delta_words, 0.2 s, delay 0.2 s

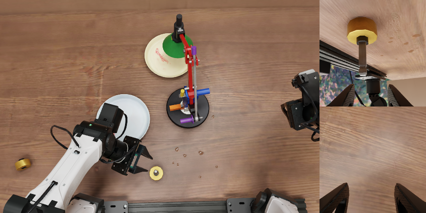R 349 705 241, -10 87 48, 96 -5 28, 47. L -50 816 101, 65 73 -22, 38 -7 92, 34. Camera 917, -1 95 32, 100 1 0

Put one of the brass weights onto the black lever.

R right 0 open 1 L right 2 down 8 near 12 tipnear 3 open 1
